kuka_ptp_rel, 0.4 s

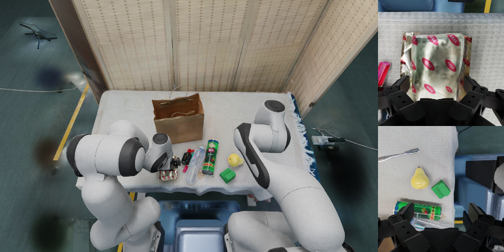R joints 1 -40 -1 -153 1 112 46, 326 -245 306, -4 3 -100, -100 2 4, 85. L joints 30 10 -39 -162 20 169 105, 350 150 33, 0 -4 -100, -2 100 -4, 85. Camera -131 27 1205, 55 1 -84, 4 -100 1

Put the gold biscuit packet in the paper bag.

L: PTP_REL {A1 -6.22, A2 1.27, A3 6.52, A4 1.14, A5 7.32, A6 -0.27, A7 -7.13}
L: GRIP(44.6)
